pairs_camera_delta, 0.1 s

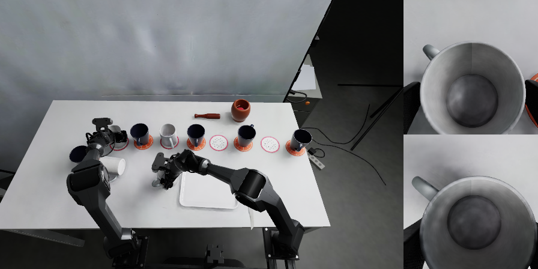R -153 177 939, -44 38 81, 29 -80 53, 80. L -429 1 1038, -5 -18 98, 100 -5 5, 99. Camera 952, 0 -55 -84

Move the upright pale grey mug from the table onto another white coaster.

R: position x=+1 y=-20 z=-27 rotation rx=+0.5 ry=-0.4 rz=+0.5 grip=-40 | L: position x=+3 y=+14 z=-35 rotation rx=-1.2 ry=+0.2 rz=+0.3 grip=+1
